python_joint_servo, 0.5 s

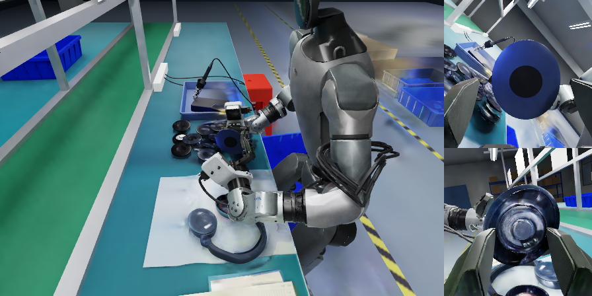R joints -12 -14 21 21 40 -30 76, 192 -3 162, 19 92 33, 97 -14 -19, 43. L joints -12 35 -14 2 -60 27 -71, 197 33 168, 14 -96 26, -71 8 70, 82. Camera 227 576 555, -2 -81 -58, -100 1 1
right.servo_j([-0.217, -0.253, 0.372, 0.364, 0.703, -0.526, 1.334])
right.gripper.move(0.043)
left.servo_j([-0.207, 0.607, -0.240, 0.039, -1.043, 0.478, -1.235])
left.gripper.move(0.082)

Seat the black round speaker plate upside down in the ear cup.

right.servo_j([-0.230, -0.292, 0.439, 0.372, 0.750, -0.565, 1.302])
right.gripper.move(0.000)
left.servo_j([-0.203, 0.579, -0.260, 0.012, -1.043, 0.483, -1.194])
